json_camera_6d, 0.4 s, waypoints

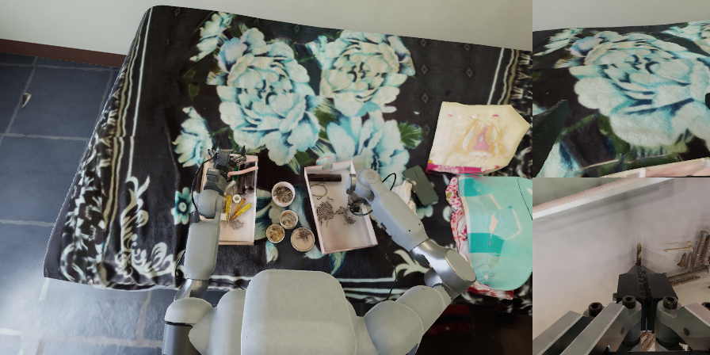R 342 131 1358, -1 40 92, -6 91 -40, 4. L -135 -138 1293, 20 -75 63, 98 19 -7, 100. Camera 1329, 0 -39 -92
{"right": {"position": [0.342, 0.131, 1.358], "rotation": [0.998, 0.060, -0.019, -0.063, 0.914, -0.400], "gripper": 0.004}, "left": {"position": [-0.135, -0.138, 1.293], "rotation": [0.066, -0.628, -0.775, 0.978, 0.194, -0.074], "gripper": 0.100}}

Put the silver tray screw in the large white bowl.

{"right": {"position": [0.343, 0.110, 1.316], "rotation": [0.998, 0.059, -0.023, -0.063, 0.919, -0.390], "gripper": 0.000}, "left": {"position": [-0.135, -0.138, 1.293], "rotation": [0.066, -0.628, -0.775, 0.978, 0.194, -0.074], "gripper": 0.100}}
